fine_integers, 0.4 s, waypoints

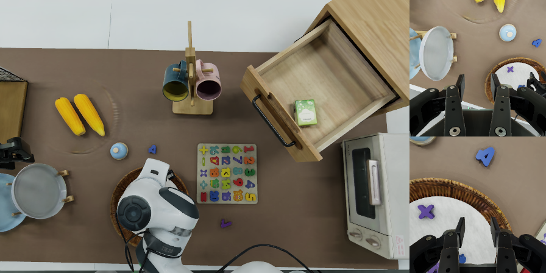R 450 149 70, 16 7 -98, 46 -89 1, 40. L 497 408 352, -10 0 -99, 35 -94 -4, 40. Camera 481 -15 859, 15 0 -99, 1 -100 0
44998,14915,7035,-30077,-7306,-2666,3996,49661,40820,35191,-30646,-5574,1561,3958

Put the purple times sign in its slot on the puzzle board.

41490,23323,5272,-30016,-7286,-2631,3939,49659,40832,35190,-30644,-5573,1558,4028
